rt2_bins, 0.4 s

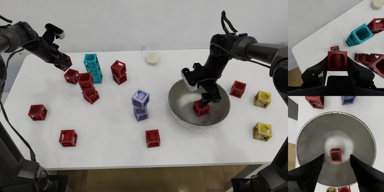R 312 -179 102, -7 16 -98, 97 25 -3, 68. L 448 327 138, 41 -15 -90, -50 -86 -8, 44. Camera -123 0 695, 59 2 -81, 1 -100 -2

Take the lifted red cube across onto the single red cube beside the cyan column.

0 126 119 123 121 127 136 82 132 135 120 121 133 130 205
